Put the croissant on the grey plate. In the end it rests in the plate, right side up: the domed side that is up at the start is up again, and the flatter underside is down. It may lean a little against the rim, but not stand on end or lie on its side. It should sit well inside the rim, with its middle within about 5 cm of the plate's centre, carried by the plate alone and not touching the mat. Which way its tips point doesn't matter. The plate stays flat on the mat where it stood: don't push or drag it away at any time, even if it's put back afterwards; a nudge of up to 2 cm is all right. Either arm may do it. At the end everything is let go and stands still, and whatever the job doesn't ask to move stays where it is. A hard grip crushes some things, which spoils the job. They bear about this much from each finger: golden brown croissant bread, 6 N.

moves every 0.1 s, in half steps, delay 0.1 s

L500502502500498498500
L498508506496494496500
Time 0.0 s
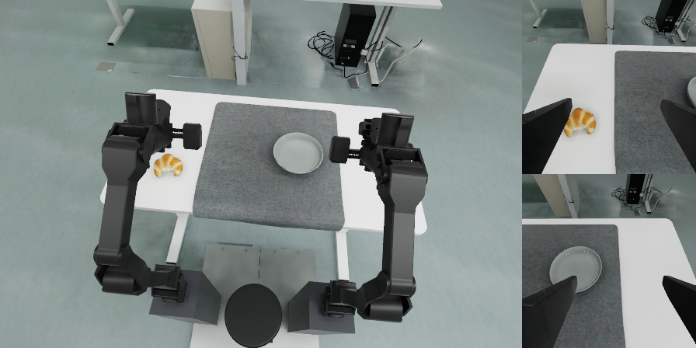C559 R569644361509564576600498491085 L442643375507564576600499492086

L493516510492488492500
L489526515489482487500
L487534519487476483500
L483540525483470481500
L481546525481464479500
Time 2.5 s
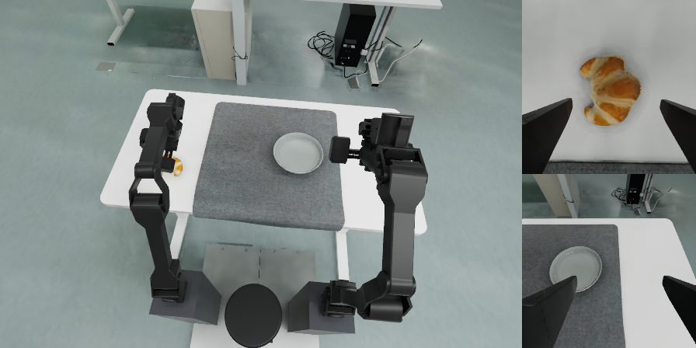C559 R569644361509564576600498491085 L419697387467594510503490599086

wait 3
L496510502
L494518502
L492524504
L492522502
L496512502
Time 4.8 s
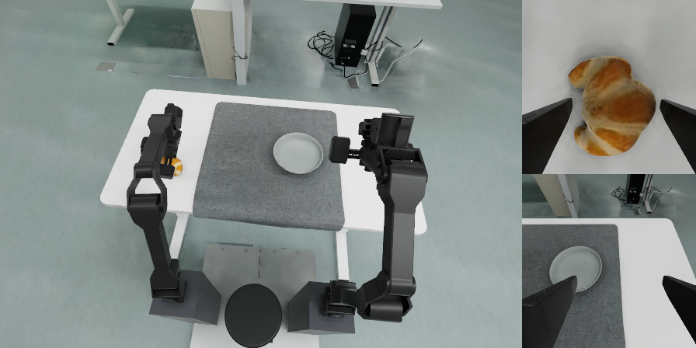C559 R569644361509564576600498491085 L416709388467594510503490599086

L498510502
L498508502
L498508500
L496508500
L496506500500498500480
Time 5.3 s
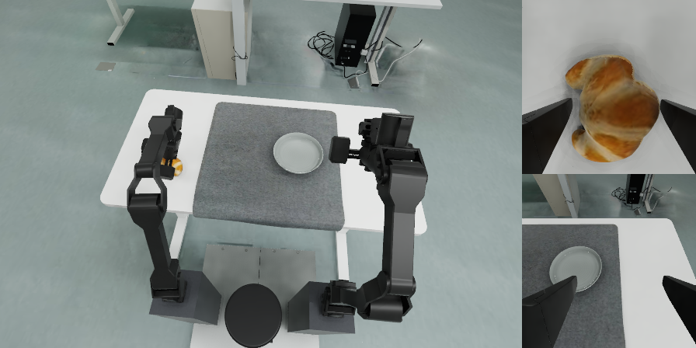C559 R569644361509564576600498491085 L415711388467594510503490599086

L498508500500498498480
L500508500500500498491
L498504500
hold
hold
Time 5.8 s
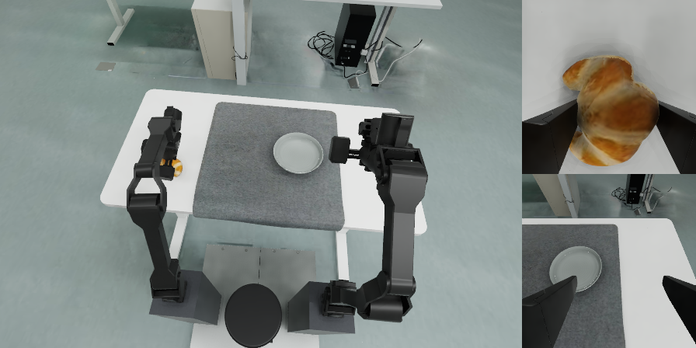C559 R569644361509564576600498491085 L415712388468594510502490599066

hold
L500500500498500500495
L500500500500500500495
hold
hold
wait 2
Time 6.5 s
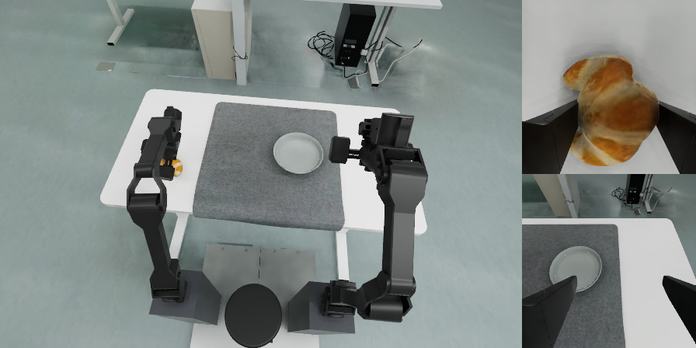C559 R569644361509564576600498491085 L415712388468594510502490599064

L500490500500500500509
L500480500
L500472500
L500472500
L500472500
L500472500
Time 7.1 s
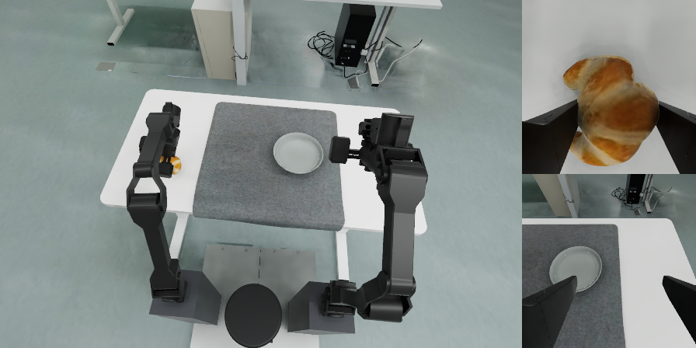C559 R569644361509564576600498491085 L415707388468594510502490599064

L502472500
L500472500
L500474500
L502472500
L500482500
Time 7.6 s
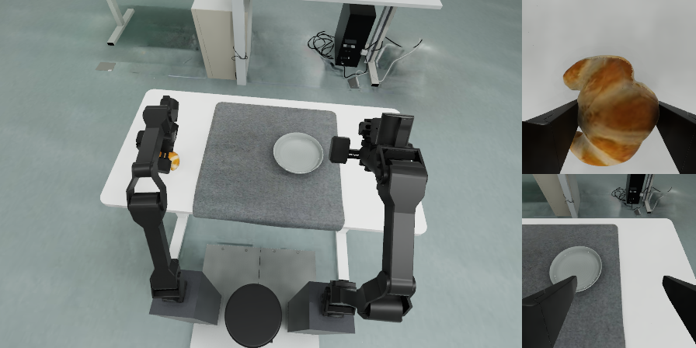C559 R569644361509564576600498491085 L415701388468594510502490599064

L500494500
hold
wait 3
L506498504500502500500
L525500517502514500500
L550502531504528498500
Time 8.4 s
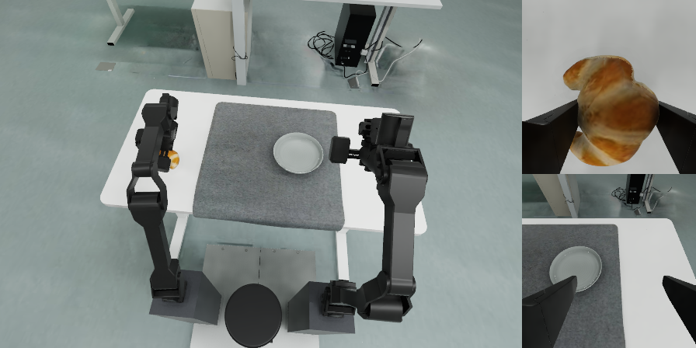C559 R569644361509564576600498491085 L416700389468594511504490599064

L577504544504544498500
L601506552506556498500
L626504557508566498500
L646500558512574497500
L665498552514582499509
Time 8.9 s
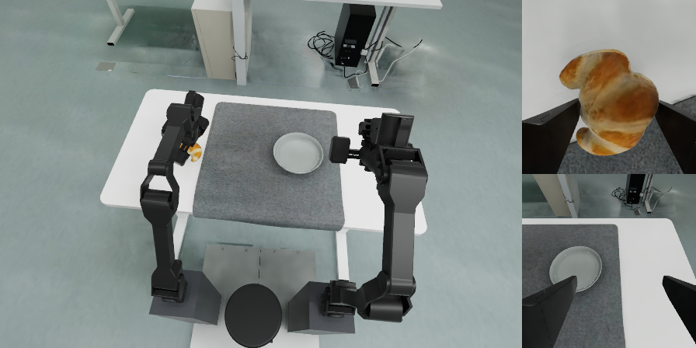C559 R569644361509564576600498491085 L439701401479594528546484587062

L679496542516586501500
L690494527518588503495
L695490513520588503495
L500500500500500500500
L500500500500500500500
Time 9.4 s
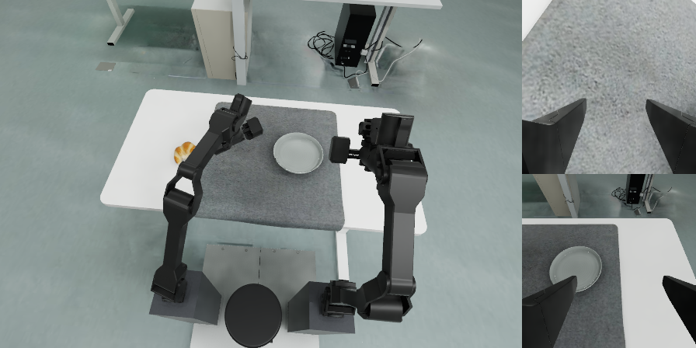C559 R569644361509564576600498491085 L482700409508589546590474534061

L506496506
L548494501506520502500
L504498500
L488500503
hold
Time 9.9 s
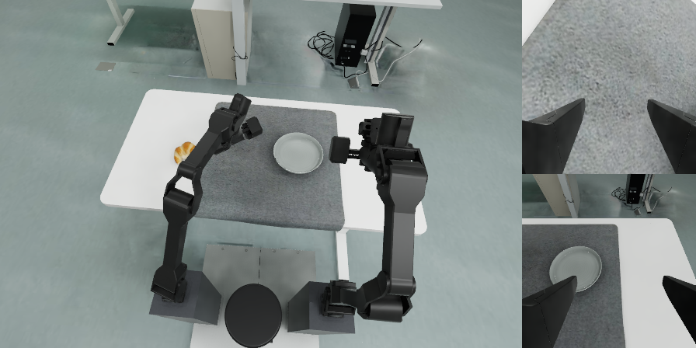C559 R569644361509564576600498491085 L480700410506589546590476536061

hold
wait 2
L494498500500496500500
L484496499498488498500
L464494498496474496500
L446488495496460494500
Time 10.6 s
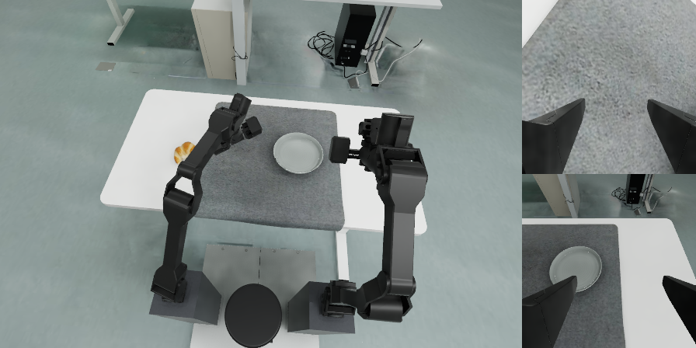C559 R569644361509564576600498491085 L478700409504589545588475541061

L433486492496450492500
L423480488496442492500
L417480485496436492500
L415476481498432494500
L415478477500432494500
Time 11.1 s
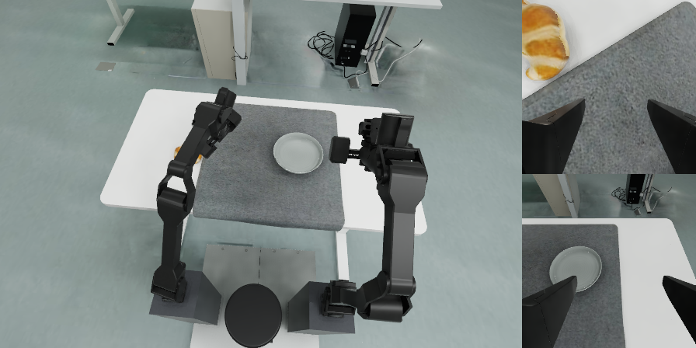C559 R569644361509564576600498491085 L458695406486591539553474581061

L416476473502434496500
L424478472502440496500
L434478474504446498500
L447480477506456500500
L459486480504466500500
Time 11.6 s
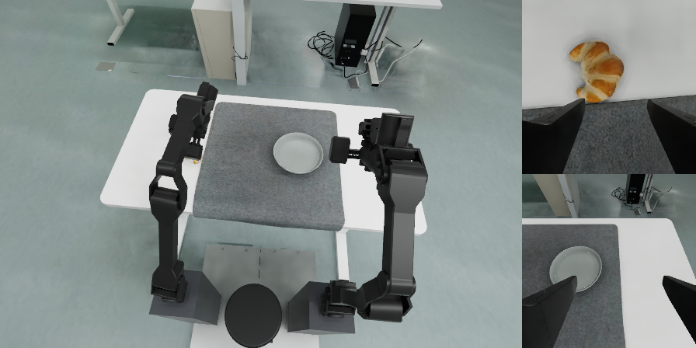C559 R569644361509564576600498491085 L442689400470590531510471595061

L475490487502480500500
L490496495500492500500
hold
hold
hold
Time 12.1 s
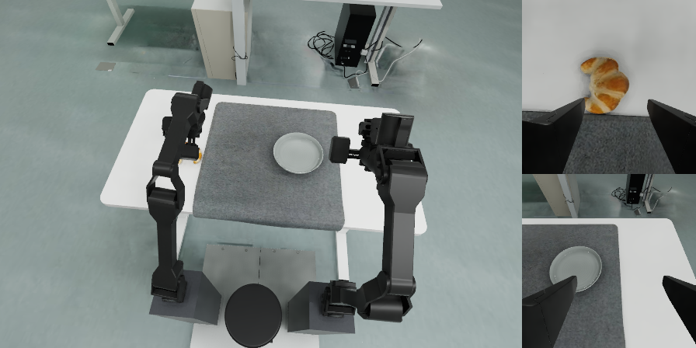C559 R569644361509564576600498491085 L438687397466590528499470595061

hold
L498510508500500500525
L497518514500500500525
L497524514498500500512
L497526512494502500500
L495528510492502502500
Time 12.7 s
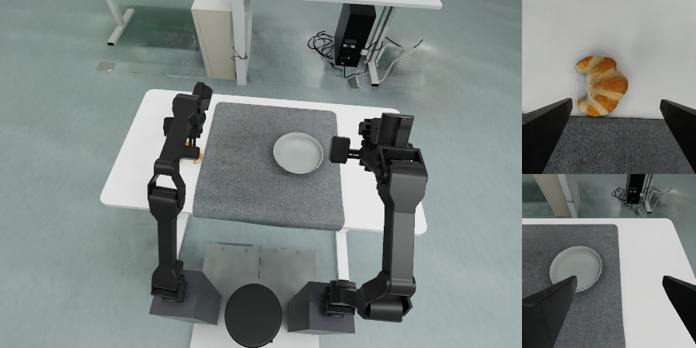C559 R569644361509564576600498491085 L437691400466590527499470596086

L493526510494502502500
L492524506494502502500
L492526504492504502500
L490528505492504502500
L492528504492504502500
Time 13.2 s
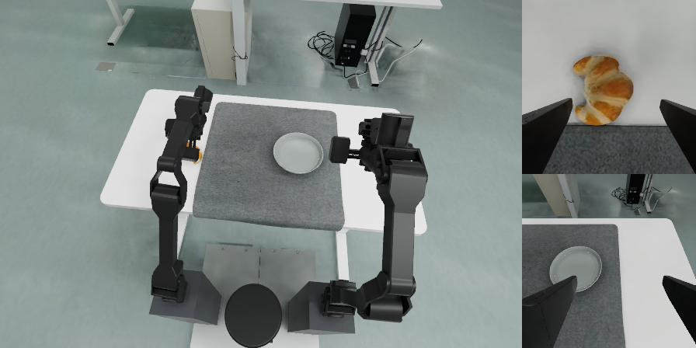C559 R569644361509564576600498491085 L436697401465591523502476597086

L494516502
L496518500
L494518502496502502500
L494518502494502502500
L494514502
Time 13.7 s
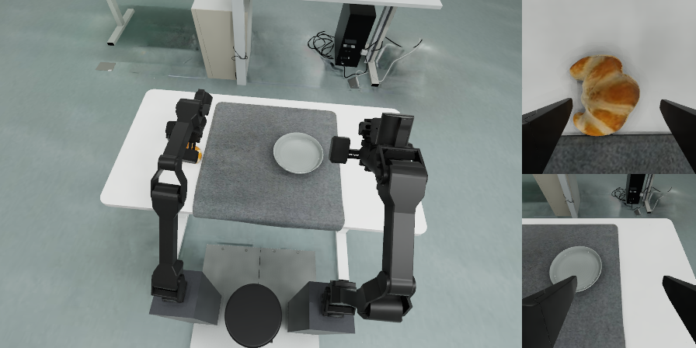C559 R569644361509564576600498491085 L434702402464591520505480598086

L494516502496502500500
L494518502
L496508502
L496510500496500502500
L496510500
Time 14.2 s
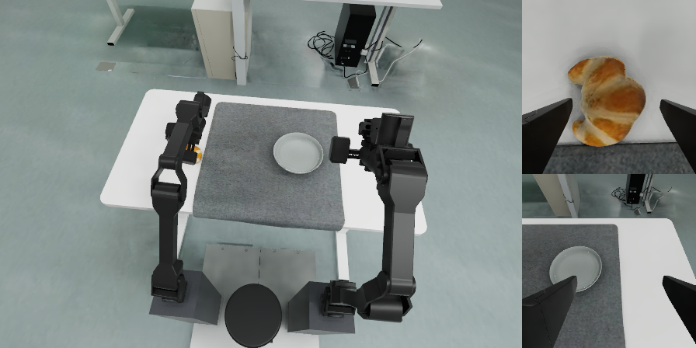C559 R569644361509564576600498491085 L433706402464592518506483598086

L496512502496502500500
L496512502
L498510500
L498508500498500502500
L498504500
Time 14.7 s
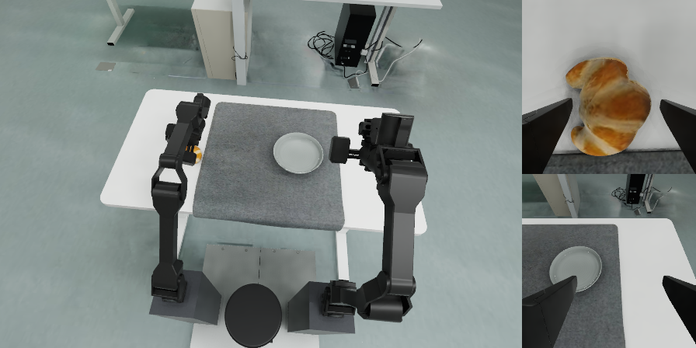C559 R569644361509564576600498491085 L432708403463592516507486599086

L498506500
L496510500
L498508502
L498508502
L496506500
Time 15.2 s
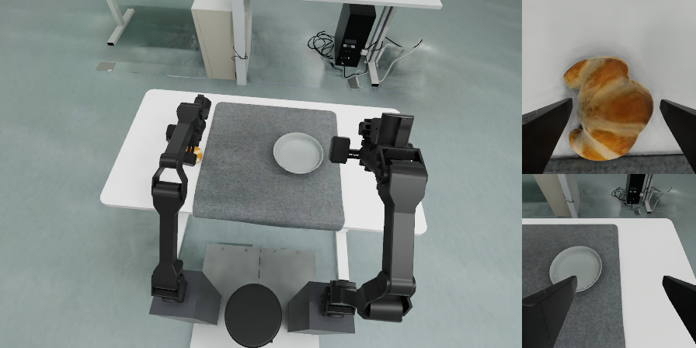C559 R569644361509564576600498491085 L432710403463592515507486599086

L496508500
L498508500498502500480
L498506502498502500480
L498506502500500500493
hold
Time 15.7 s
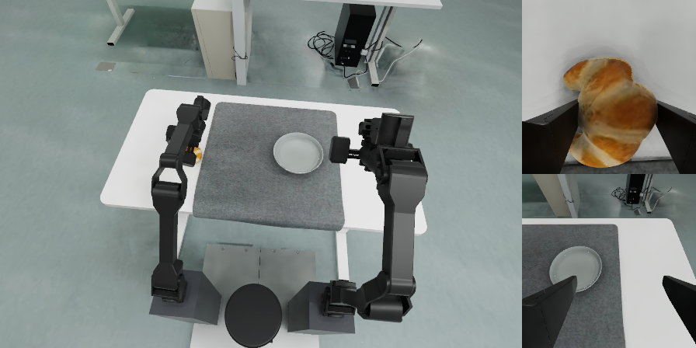C559 R569644361509564576600498491085 L431712403463592515508487599065

hold
hold
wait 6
L500500500500500500495
L500498498500500500495
hold
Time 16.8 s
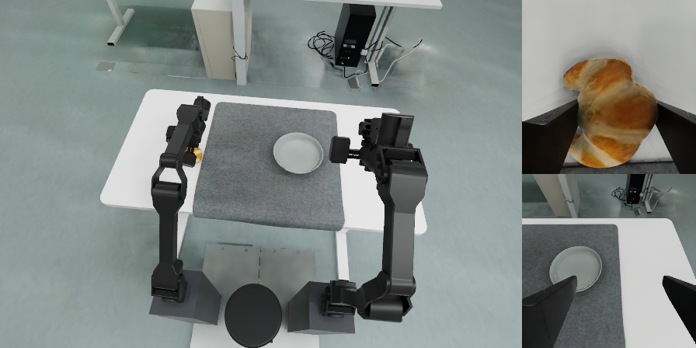C559 R569644361509564576600498491085 L431712403463592515508487599064

hold
hold
L500500500500500500509
L498490500
L500478500
L500472500502500500500
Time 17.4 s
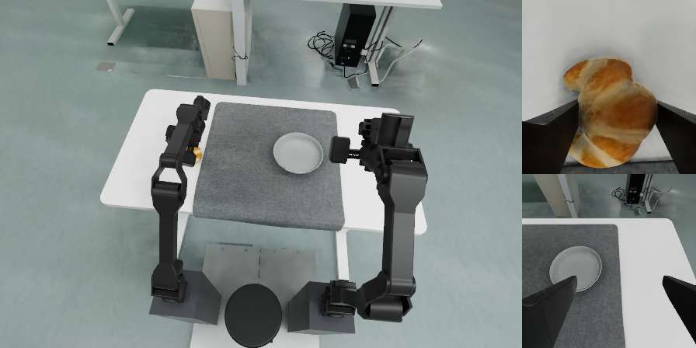C559 R569644361509564576600498491085 L431710403463592515508487599064

L500474500504502500500
L500472502510504497500
L500472500510504497500
L500472502512504497500
L500474500510502497500
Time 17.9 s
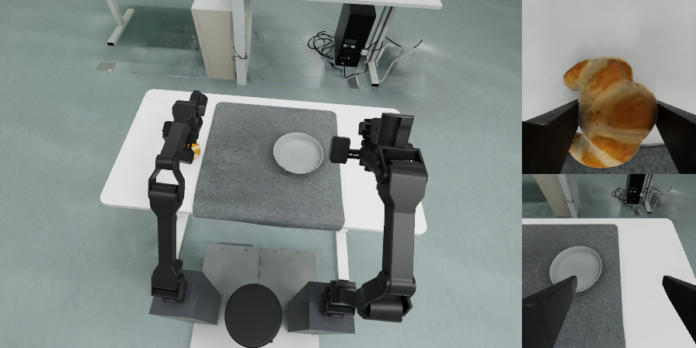C559 R569644361509564576600498491085 L431704403465591522509480598064

L500472500510502497500
L500470500508502500500
L500482502
L500494502
hold
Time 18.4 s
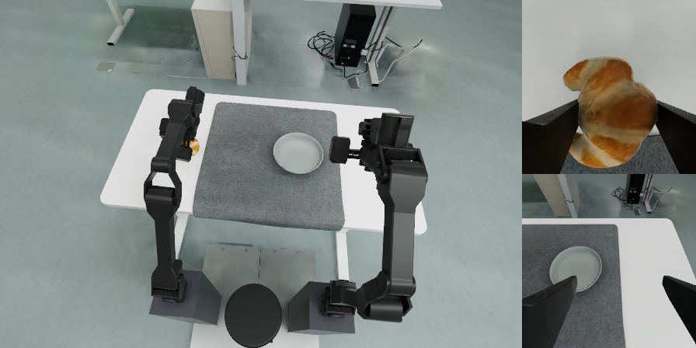C559 R569644361509564576600498491085 L431699404466590527510475596064

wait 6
L508500504500504500500
L535502512502518500500
L574502526504534500500
L614502533506552500500
L648500533508564502500
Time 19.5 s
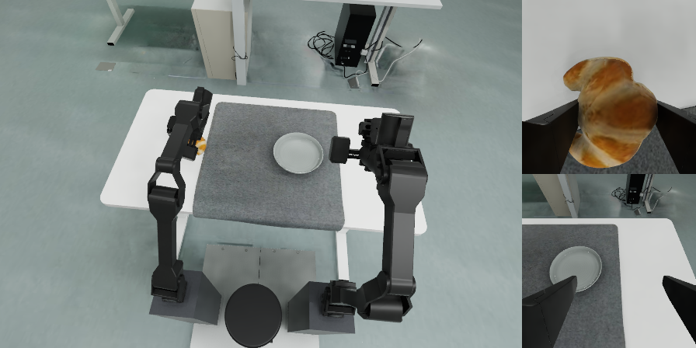C559 R569644361509564576600498491085 L444699408473589536530472591064

L674500528512574503500
L693498517514582505500
L704494502518586505500
L709490484520586507500
L706486466522582507500
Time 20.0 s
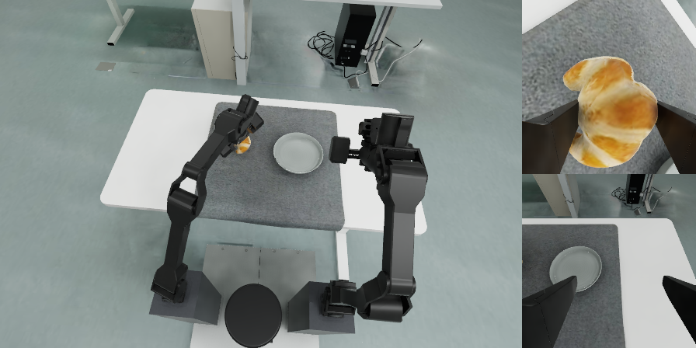C559 R569644361509564576600498491085 L492699412505583556582465545064

L690484455522576507500
L669486446522568507500
L639486448520556505500
L603488454516542503500
L560492470510524501500
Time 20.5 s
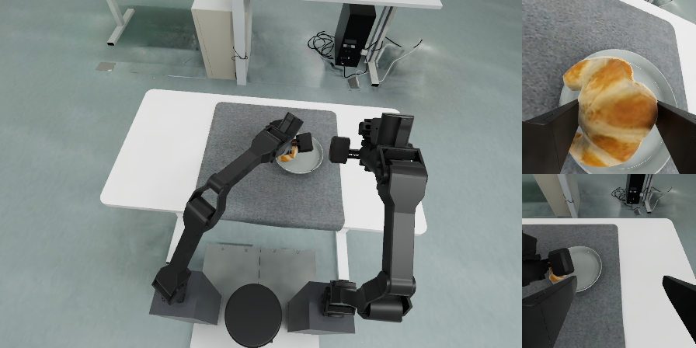C559 R569644361509564576600498491085 L532696400535573558593465488064

L521498489504510502500
hold
hold
hold
hold
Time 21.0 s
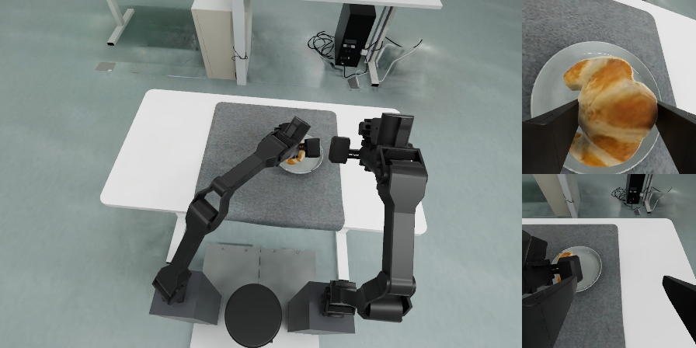C559 R569644361509564576600498491085 L534695398537573558593466484064

hold
L502506508
L503506516
L505510512
L502510508
L502512506
L502512506
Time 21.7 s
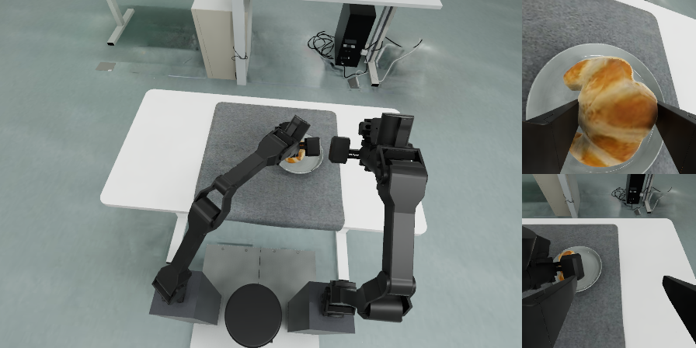C559 R569644361509564576600498491085 L535697401537572558592466484064

L502510502
L502510500
L502510500
L500510500
L500508500
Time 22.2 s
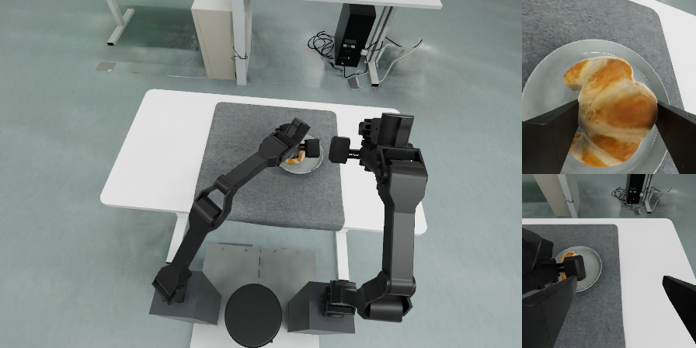C559 R569644361509564576600498491085 L535700401537573558593466484064

L502510498
L500504500
L500504500
L500506500
L500508500
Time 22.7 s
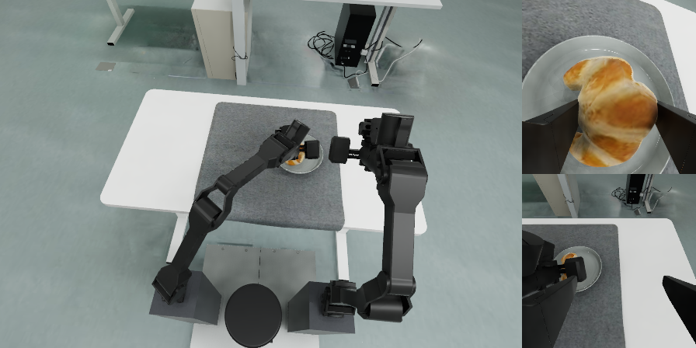C559 R569644361509564576600498491085 L535702401537573558593466484064

L502508498
L500508500
L502506498
L500508500
L500508500
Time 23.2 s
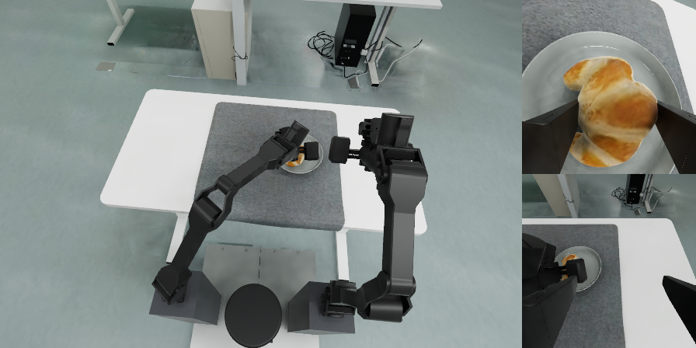C559 R569644361509564576600498491085 L535704401537572558592466484064

L500508500
L500506498
L498504498
L498504498
L500504498
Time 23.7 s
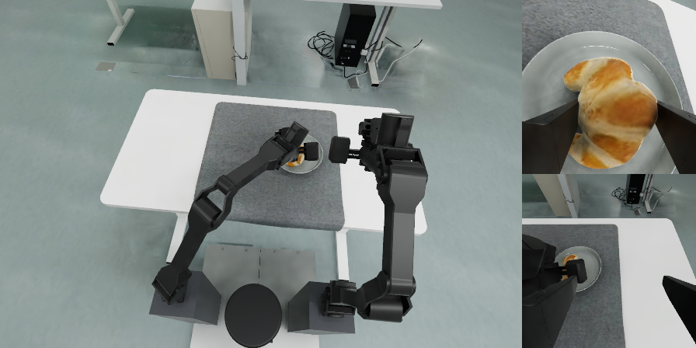C559 R569644361509564576600498491085 L535704401538572558592465484064

L500504498
hold
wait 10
L500500500500500500517
L500498502500500500517
L500500502500500500508
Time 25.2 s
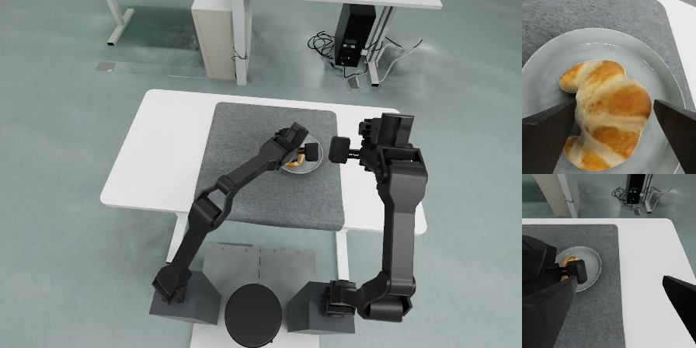C559 R569644361509564576600498491085 L535705401537573558593466484083

L500494500
L498496502
hold
hold
L498492494
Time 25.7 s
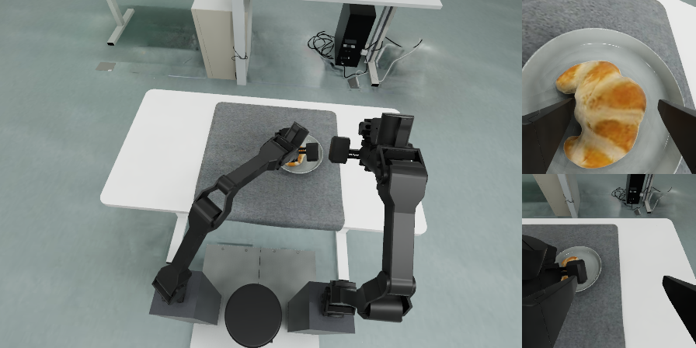C559 R569644361509564576600498491085 L535705401537573558593466484082

L495486488
L493480486
L493480486
L491480486
L491480486
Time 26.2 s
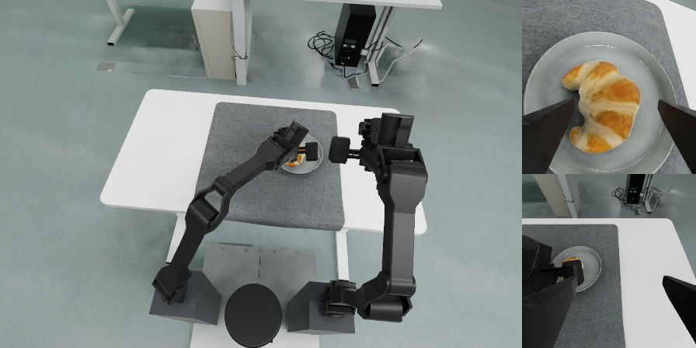C559 R569644361509564576600498491085 L534701399537573558593466483082

L491480486
L493478486
L493482486
L491480486
L491480486
